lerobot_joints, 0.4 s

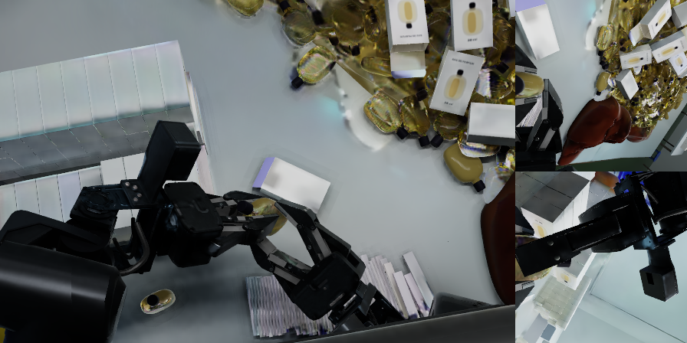R joints 15 -36 53 -105 19 -13 -32, 275 -1 166, 82 58 3, 51 -74 45, 45. L joints 9 20 -20 -130 3 66 -57, 284 12 175, 6 -84 -54, -83 -34 44, 23. Camera 156 33 902, 24 -4 -97, -15 -99 0
{"right_j1.pos": 15.0, "right_j2.pos": -35.9, "right_j3.pos": 53.4, "right_j4.pos": -104.5, "right_j5.pos": 19.0, "right_j6.pos": -13.4, "right_j7.pos": -32.2, "right_grip.pos": 42, "left_j1.pos": 8.9, "left_j2.pos": 20.3, "left_j3.pos": -19.5, "left_j4.pos": -130.2, "left_j5.pos": 2.8, "left_j6.pos": 66.1, "left_j7.pos": -57.3, "left_grip.pos": 21}

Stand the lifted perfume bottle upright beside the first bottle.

{"right_j1.pos": 15.1, "right_j2.pos": -35.9, "right_j3.pos": 53.3, "right_j4.pos": -104.2, "right_j5.pos": 19.0, "right_j6.pos": -14.3, "right_j7.pos": -32.3, "right_grip.pos": 60, "left_j1.pos": 8.9, "left_j2.pos": 20.3, "left_j3.pos": -19.5, "left_j4.pos": -130.2, "left_j5.pos": 2.8, "left_j6.pos": 66.1, "left_j7.pos": -57.3, "left_grip.pos": 14}
